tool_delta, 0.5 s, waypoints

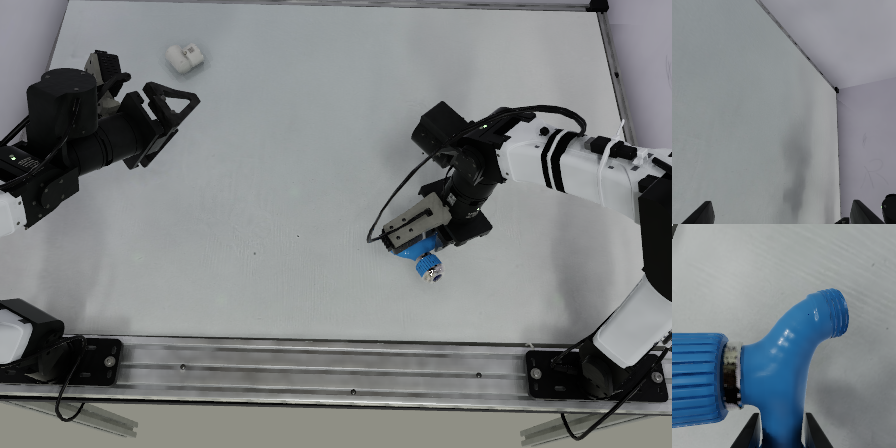R 160 819 362, -19 97 -14, -48 4 88, 25. L -218 679 493, 58 46 67, 58 -81 6, 76. Camera 901, 0 90 43, 100 -1 0

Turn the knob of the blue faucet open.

R557615473493515624475 L386532558488471469501
